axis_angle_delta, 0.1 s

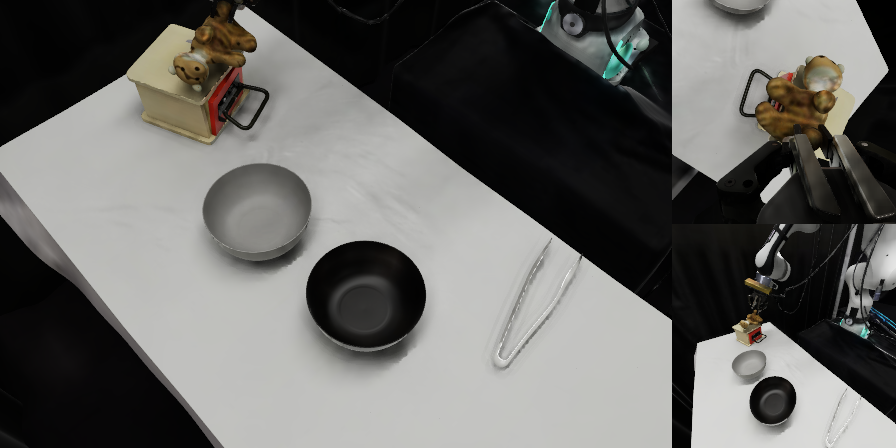R 477 -375 218, 39 -12 -91, 70 -61 37, 21. Camera 887 346 842, -37 -41 -84, -74 67 0

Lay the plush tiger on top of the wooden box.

position: 1.0 -4.3 -0.3; rotation: -0.39 -0.87 -0.28 3.3; gripper: 0.0
